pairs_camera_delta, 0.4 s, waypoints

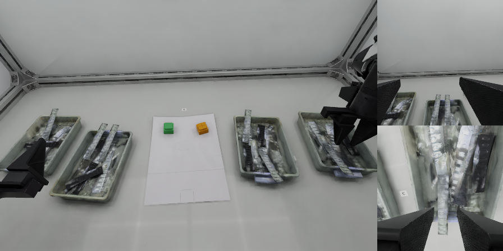R 398 42 465, -1 82 57, 99 9 -11, 35. L -304 33 324, 3 -73 68, 100 0 -4, 88. Camera 456, -3 -68 -73

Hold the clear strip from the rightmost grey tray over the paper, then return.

R: position x=-12 y=+6 z=-6 rotation rx=-1.8 ry=+0.4 rz=+0.5 grip=+1 | L: position x=+0 y=+0 z=+0 rotation rx=+0.1 ry=+0.0 rz=+0.0
